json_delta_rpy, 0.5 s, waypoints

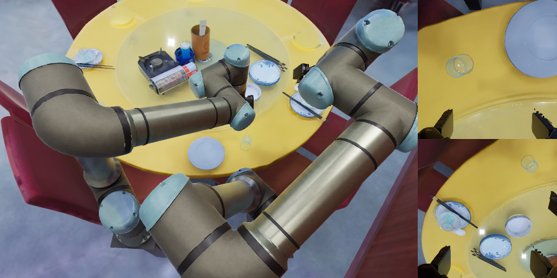R 371 -318 437, 48 -2 -88, 2 100 -1, 87. L 420 -99 190, 7 -6 -100, -2 100 -6, 87. Camera -181 -21 979, 52 2 -86, 5 -100 1

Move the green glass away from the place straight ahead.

{"left": {"position": {"x": -50.1, "y": -73.1, "z": -71.8}, "rotation": {"roll": 3.0, "pitch": 3.9, "yaw": 0.8}}}
